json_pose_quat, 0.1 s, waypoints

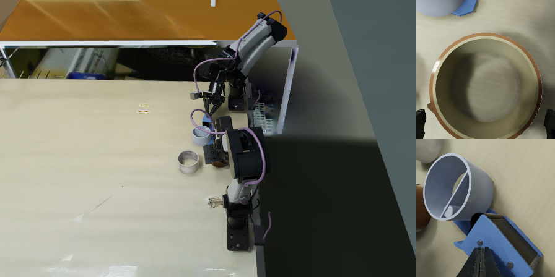R 115 -161 67, 23 63 -74, 42 -75 -51, 0. L 59 53 53, 11 -52 -85, -98 -21 0, 89. Camera 64 978 1099, 3 -70 -72, -100 -4 0
{"right": {"position": [0.115, -0.161, 0.067], "rotation": [0.312, -0.917, -0.169, -0.183], "gripper": 0.000}, "left": {"position": [0.059, 0.053, 0.053], "rotation": [0.175, 0.747, -0.604, 0.214], "gripper": 0.089}}

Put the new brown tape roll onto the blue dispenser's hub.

{"right": {"position": [0.114, -0.167, 0.061], "rotation": [0.293, -0.925, -0.165, -0.177]}, "left": {"position": [0.064, 0.031, 0.033], "rotation": [0.180, 0.748, -0.599, 0.222], "gripper": 0.090}}
